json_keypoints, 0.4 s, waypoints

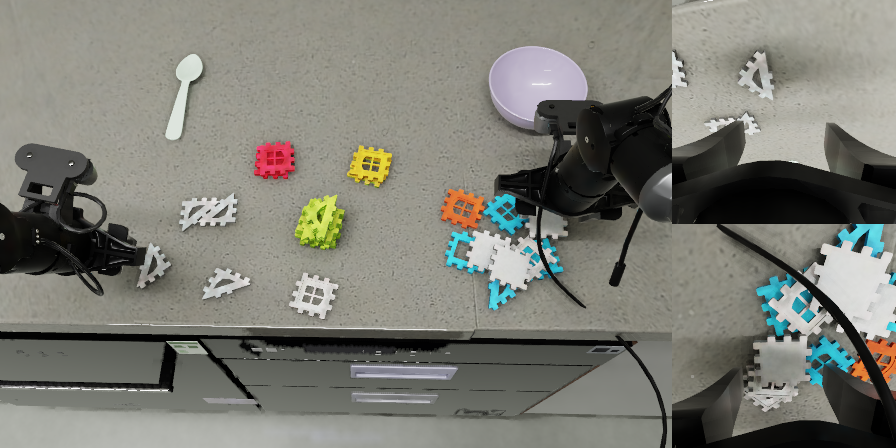R 355 -254 53, 17 3 -98, 7 100 4, 66. L 288 299 90, 43 -13 -89, 19 98 -5, 62. Camera 4 -5 715, 45 4 -89, 2 -100 -3
{"right": {"points": [334.2, -257.9, 171.3, 351.9, -297.0, 51.3, 358.1, -211.6, 55.0]}, "left": {"points": [236.3, 315.0, 197.2, 296.3, 339.3, 88.2, 280.4, 259.4, 92.2]}}

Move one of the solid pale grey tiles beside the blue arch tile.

{"right": {"points": [338.0, -258.2, 164.6, 354.7, -296.9, 44.3, 361.3, -211.1, 48.4]}, "left": {"points": [236.3, 315.1, 197.2, 296.2, 339.7, 88.2, 280.3, 259.1, 92.3]}}
